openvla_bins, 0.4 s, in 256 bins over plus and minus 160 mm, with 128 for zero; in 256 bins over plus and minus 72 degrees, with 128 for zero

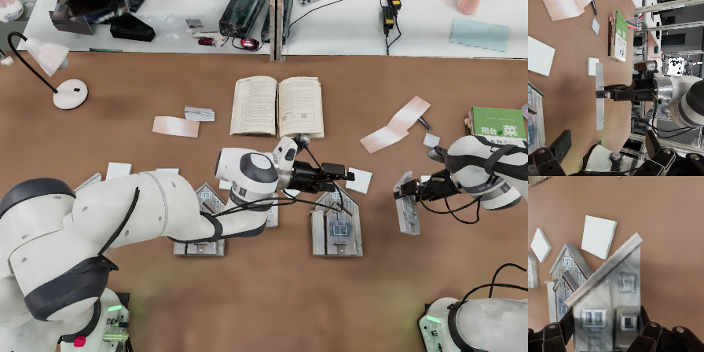R 431 67 1062, -51 34 79, 86 18 47, 72. L 217 19 931, 93 14 33, 36 -36 -86, 87. Camera 1129, -1 -38 -93

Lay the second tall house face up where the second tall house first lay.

150 139 144 129 155 117 94 128 128 128 128 128 128 255
